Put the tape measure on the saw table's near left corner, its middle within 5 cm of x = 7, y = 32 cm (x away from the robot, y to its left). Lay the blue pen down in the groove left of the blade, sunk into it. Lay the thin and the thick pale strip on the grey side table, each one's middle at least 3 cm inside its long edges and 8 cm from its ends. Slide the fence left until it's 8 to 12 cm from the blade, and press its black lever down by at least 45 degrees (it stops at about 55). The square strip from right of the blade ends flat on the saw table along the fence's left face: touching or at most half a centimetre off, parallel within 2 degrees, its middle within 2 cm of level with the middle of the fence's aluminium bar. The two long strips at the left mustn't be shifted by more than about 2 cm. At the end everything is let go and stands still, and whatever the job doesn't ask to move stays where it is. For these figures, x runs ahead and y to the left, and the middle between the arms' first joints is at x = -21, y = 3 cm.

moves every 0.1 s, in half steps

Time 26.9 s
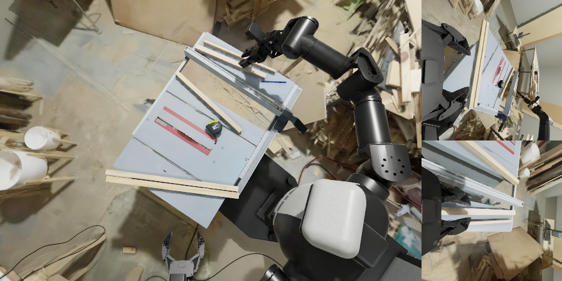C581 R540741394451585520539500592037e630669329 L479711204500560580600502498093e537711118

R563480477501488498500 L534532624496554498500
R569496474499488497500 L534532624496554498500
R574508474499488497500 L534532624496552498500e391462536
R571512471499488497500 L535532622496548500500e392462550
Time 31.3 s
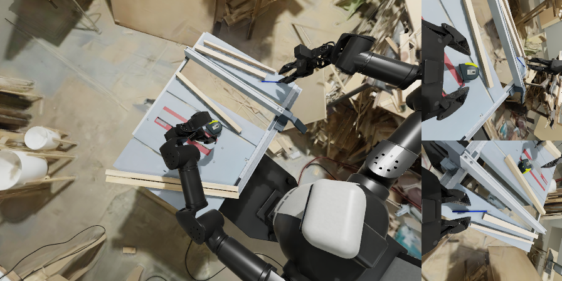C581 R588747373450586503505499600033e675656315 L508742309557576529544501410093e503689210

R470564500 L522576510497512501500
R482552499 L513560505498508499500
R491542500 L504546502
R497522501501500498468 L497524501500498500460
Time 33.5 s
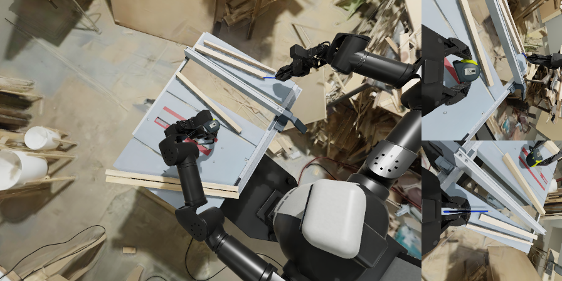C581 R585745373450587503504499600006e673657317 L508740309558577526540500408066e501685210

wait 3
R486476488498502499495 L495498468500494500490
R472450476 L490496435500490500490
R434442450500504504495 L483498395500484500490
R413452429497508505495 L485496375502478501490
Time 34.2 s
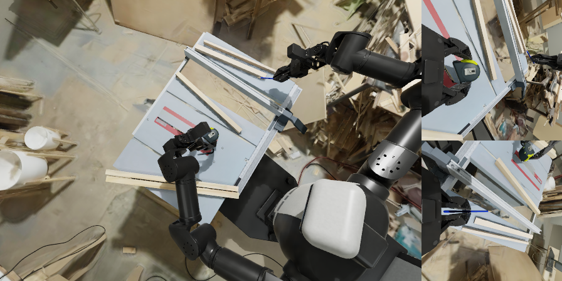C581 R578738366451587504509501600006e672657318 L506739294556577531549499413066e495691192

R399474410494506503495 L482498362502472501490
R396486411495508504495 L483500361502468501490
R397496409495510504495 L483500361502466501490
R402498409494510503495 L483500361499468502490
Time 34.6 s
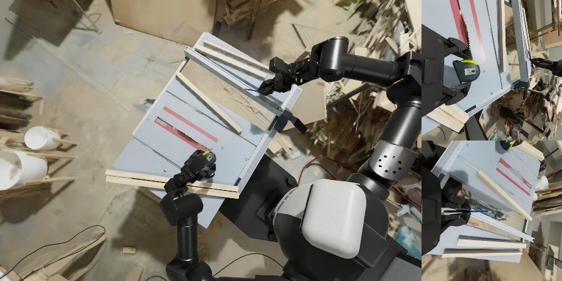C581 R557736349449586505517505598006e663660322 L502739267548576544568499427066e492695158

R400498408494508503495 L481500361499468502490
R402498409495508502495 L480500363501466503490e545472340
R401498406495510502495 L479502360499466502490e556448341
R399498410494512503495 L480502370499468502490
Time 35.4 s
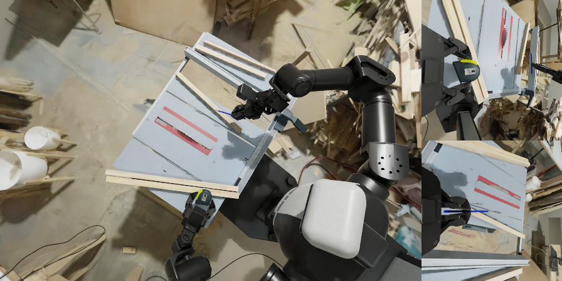C581 R526735321448585506529511595006e637671328 L497739225529577557589500455066e510678112

R423504432495512502495 L481518385500470500490e651578430
R403506398490510501495 L482534392503466499490
R408508406493510501495 L493554434500480500490
R407508408493510501495 L498566471499492497490
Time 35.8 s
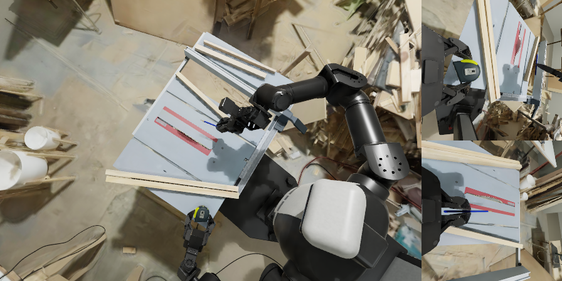C581 R507734305447584507537516592006e619678326 L494746209519577561595501470066e533688102

R406506405493510501495 L502556492
R406506405494512499495 L501544494
R406508405494512499495 L501522498
R407506408493510501495 L499512497
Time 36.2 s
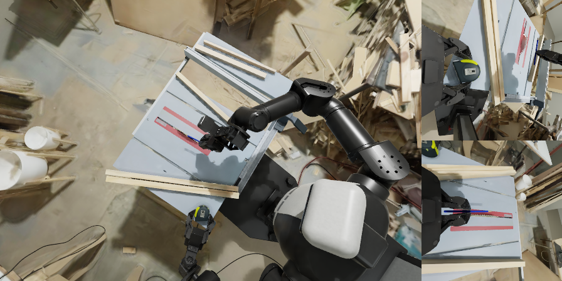C581 R487735286447584508544520587006e598683317 L494753208520576561595499470066e534689102

R407506412495510502495 L498506499
R406508414495512502495 L498504499
R421524420496510500495 L499504497499498502528
R436538433496508498495 L499504497499498502528
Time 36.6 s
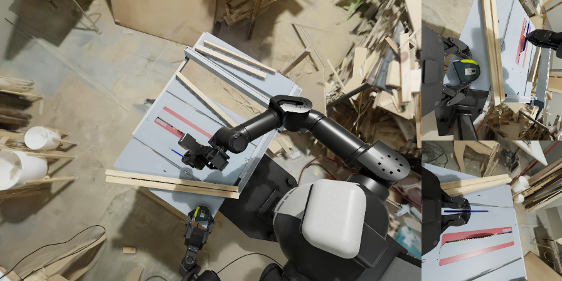C581 R469737270446584509550524583006e580686303 L494753208519577561595500470073e534689102

R455554450 L499504497500500500525
R469562458e468504459 L498504499500500500513
R481564469e480504471 L496504498
R486558476 L498504499
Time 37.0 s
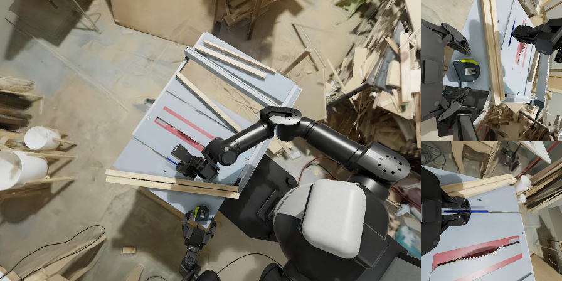C581 R462748261446584509551524582006e574687295 L494753208519576562595500470093e534689102

R492534489 L499504497
R502518496 L499504497
R502504501 L499504497
R502504501 L498504499
R502504501 L498504499
R502504501 L499504497
R502504501 L499504497
R502504501 L498504499
R502504501 L498504499
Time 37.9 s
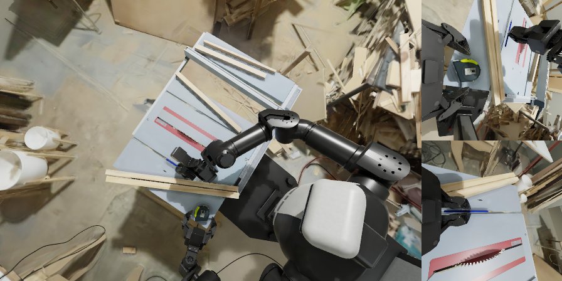C581 R462750260447584509551524582006e573687293 L494753208519577561595500470093e534689102

L498504499
hold
hold
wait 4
R500506500499502502495 L498470495
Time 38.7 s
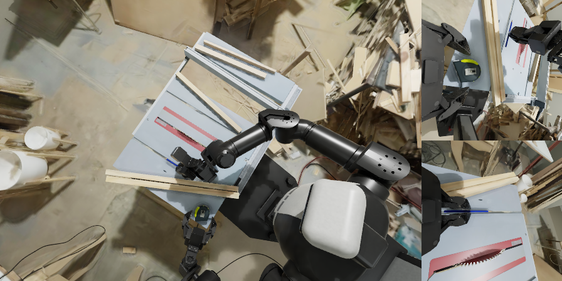C581 R462751261447584509552524582006e573688293 L494753208519577561596500470093e534689102

R499514497 L497440489
R500518496 L487416479
R498516495 L478410470
R497512494 L462408454
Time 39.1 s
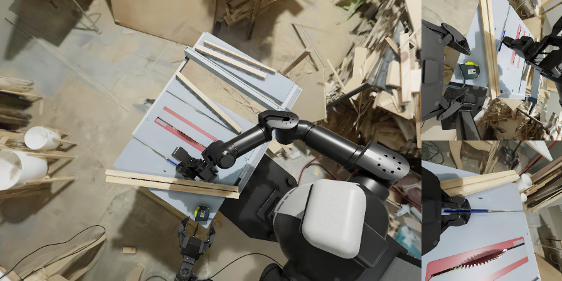C581 R462754261446584509552524582006e573689292 L492737203520577561595499470093e535687101

R499510493 L452406442
R500508496 L454426447
R498508495e496490500 L463444459
R498504495500500500515e495488502 L484472480
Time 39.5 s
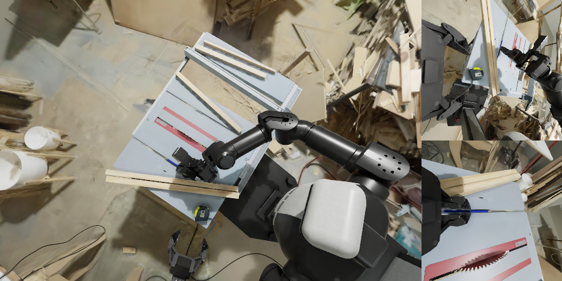C581 R462756260446584509553525581006e573689292 L485724194519577561595500470093e536685100

R499500497503500499515 L492488493
R501500498501500498513
R503500499501500498505
hold
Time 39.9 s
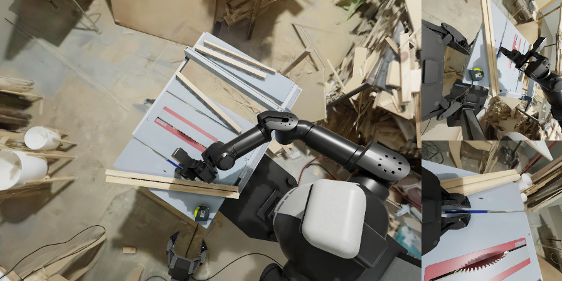C581 R461756260446584510553525581019e572688292 L484723193519577561596500470093e536685100

hold
hold
hold
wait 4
R502470501
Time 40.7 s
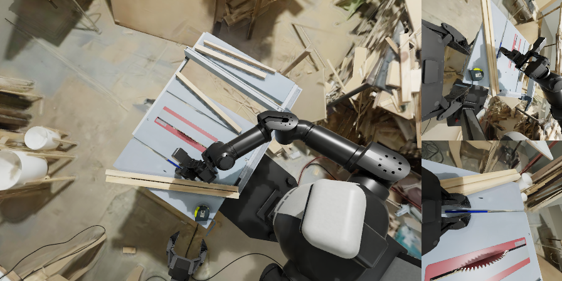C581 R462755260447584510553523582019e573687293 L484723193519577561596500470093e536685100

R504440505
R503398524
R508380539501502503500
R525410578503506499507
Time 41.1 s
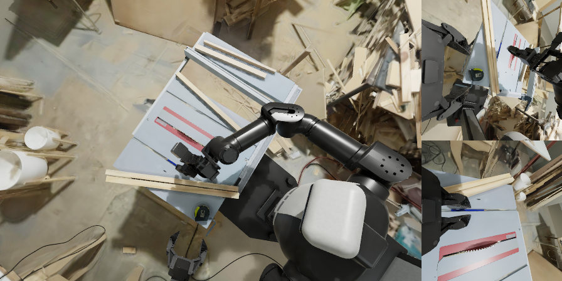C581 R466739265449585511554522582020e575682299 L484723193519577561596500470093e536685100

R541452603505506496507
R554486626506508494510
R551494622506508494507e555474562
R554498621506510494509e554472555
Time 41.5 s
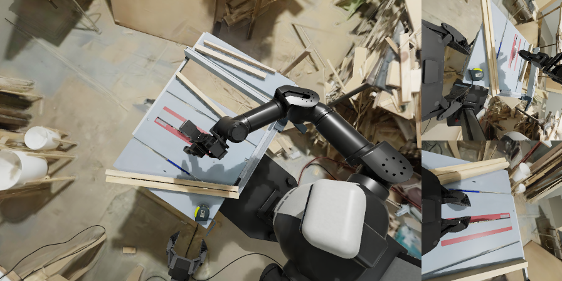C581 R477737289454587516559516579030e585677311 L484723193519577561596500470093e536685100

R553498623508508493506
R554502621508508493509
R554500621506508494506
R556502622506508494509
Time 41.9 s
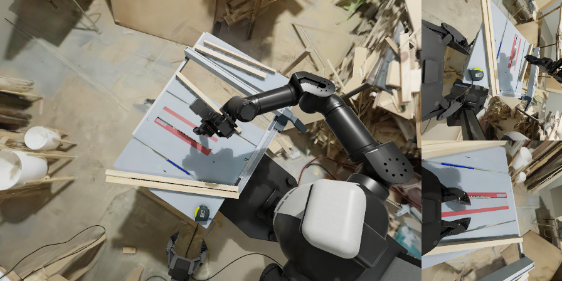C581 R489738312461589523563508577039e595673319 L484723193519577561596500470093e536685100

R555500624506510494506
R552500620506510494509
R552500618506508494506
R539498595506506497506
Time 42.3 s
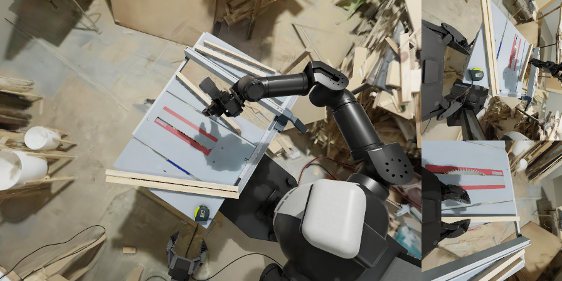C581 R500739335467590528567502574047e602670324 L484723193519577561596500470093e536685100

R528496573505506498500
R513496535
R503496515
R496496503
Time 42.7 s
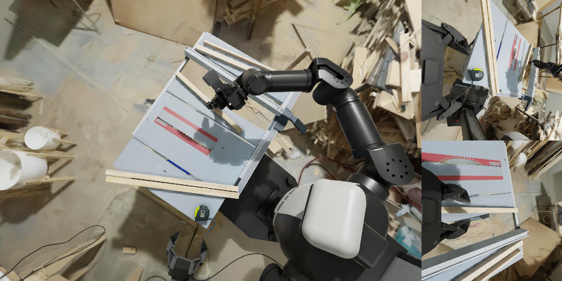C581 R503740341468590530569500573049e605669325 L484723193519577561596500470093e536685100

R496496503
R496496503
R496496503
R496496503
R497496501
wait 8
R491524504
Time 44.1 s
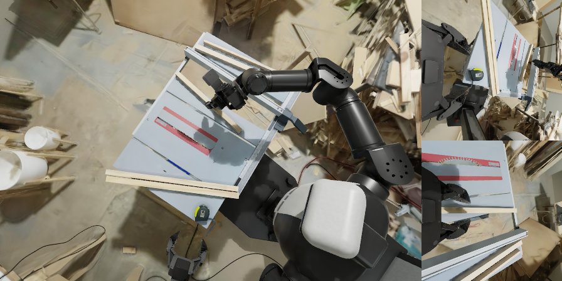C581 R502739342467590530569500573049e604669324 L484723193519577561596500470093e536685100

R484550509
R484568507
R489570508
R494556503
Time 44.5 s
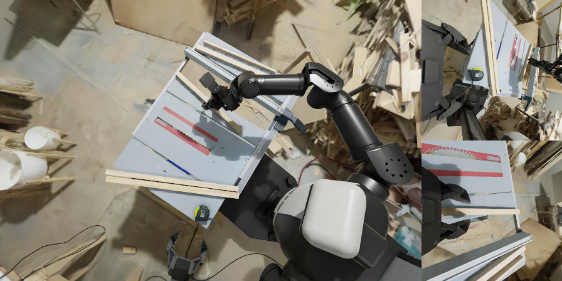C581 R498750344467589530568501573049e600672322 L484723193519577561596500470093e536685100

R502548501
R503528499499500497460
R504514497499500497460
R502506496498500499460
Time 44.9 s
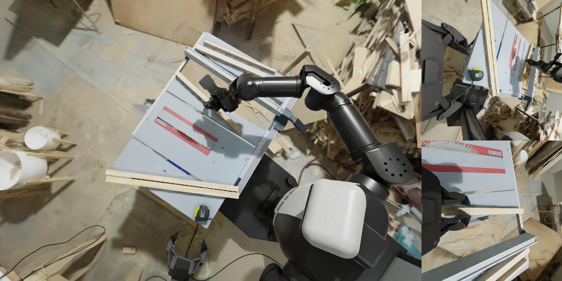C581 R498754344468590530569500573023e599674321 L484723193519577561596500470093e536685100

R504504497500500500478
R504504497500500500478
R503504499498500499478
R504482502
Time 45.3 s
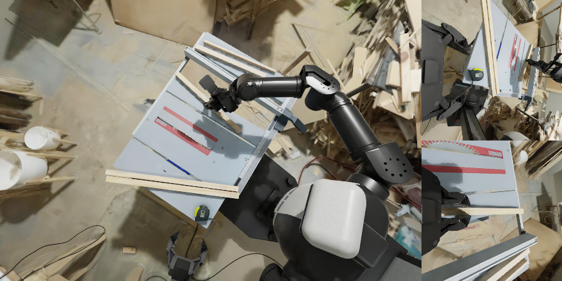C581 R498754343468590530569500573023e599673321 L484723193519577561596500470093e536685100

R504460502
R499442502
R498438504
R499462502
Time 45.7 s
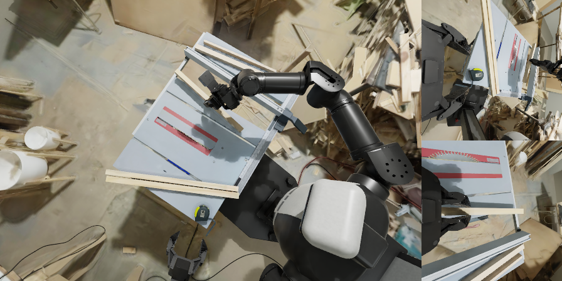C581 R498744343468590530569500573023e600670322 L484723193519577561596500470093e536685100

R498486504
hold
hold
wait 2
R495496468500496500490
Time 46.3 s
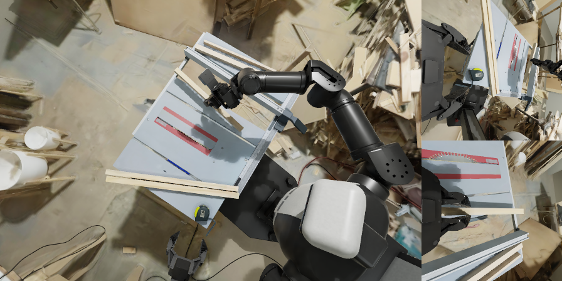C581 R498743343468590530569500573023e600670322 L484723193519577561596500470093e536685100

R491492438500492500490
R483492399500486500490
R481490382500482500490
R479510381497482501490
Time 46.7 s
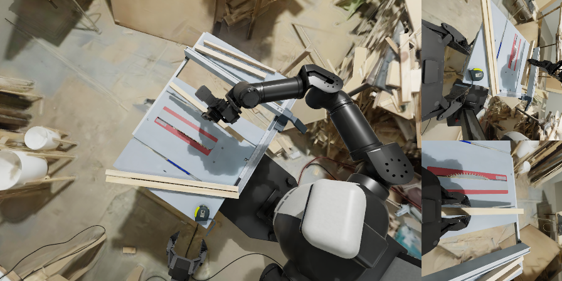C581 R495741324465590527561500579023e598671321 L484723193519577561596500470093e536685100

R482532401499486502490
R494554444501492498490
R501564473
R503552499
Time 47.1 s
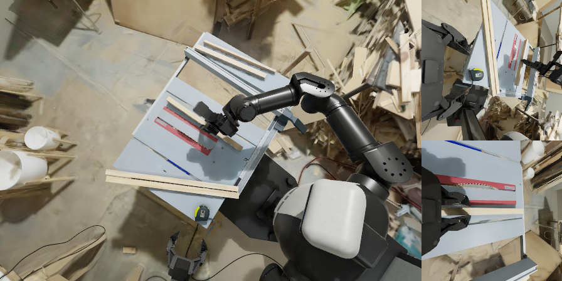C581 R493750314464590525557500582023e596676319 L484723193519577561596500470093e536685100

R503540499
R501520498500500500516
R501508498500500500517
R501504498500500500515
